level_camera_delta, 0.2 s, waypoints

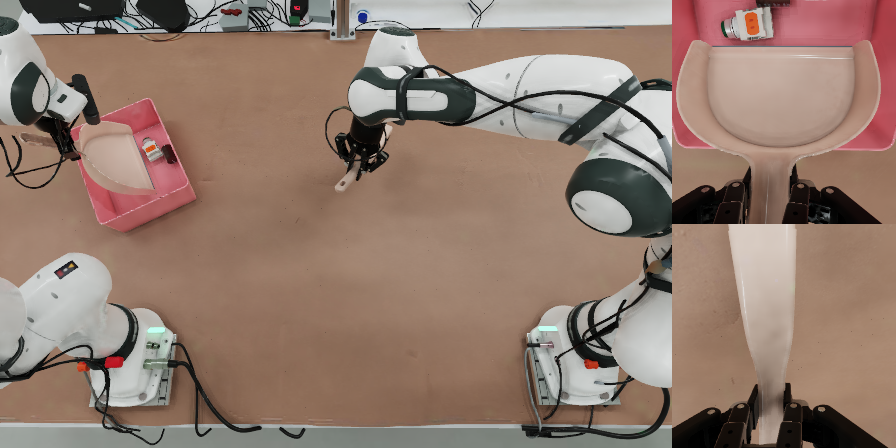R 36 891 477, -20 91 -37, 88 -1 -48, 25. L -651 842 515, -21 97 -10, 47 1 -88, 32. Camera 1036, -1 93 36, 100 1 0

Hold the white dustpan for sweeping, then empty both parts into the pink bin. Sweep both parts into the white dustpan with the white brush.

R500500500500500500475 L498499495498501501468
